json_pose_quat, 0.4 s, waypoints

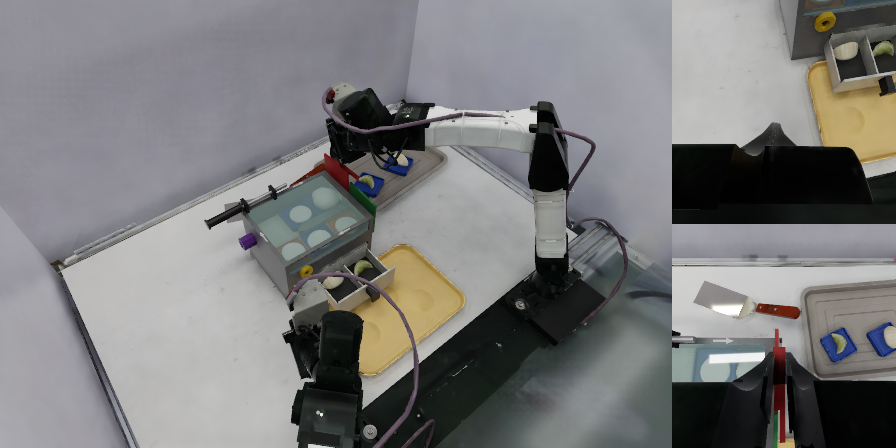R 475 -63 241, 86 -2 -50, -1 -100 1, 12. L 166 241 166, 85 -18 -49, -20 -98 0, 0. Camera -154 415 903, 52 -39 -76, -61 -80 0
{"right": {"position": [0.475, -0.063, 0.241], "rotation": [0.006, 0.867, -0.005, 0.498], "gripper": 0.012}, "left": {"position": [0.166, 0.241, 0.166], "rotation": [0.052, 0.860, -0.087, 0.500], "gripper": 0.000}}

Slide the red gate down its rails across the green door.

{"right": {"position": [0.468, -0.064, 0.244], "rotation": [0.007, 0.844, -0.011, 0.536], "gripper": 0.000}, "left": {"rotation": [0.052, 0.860, -0.086, 0.501]}}
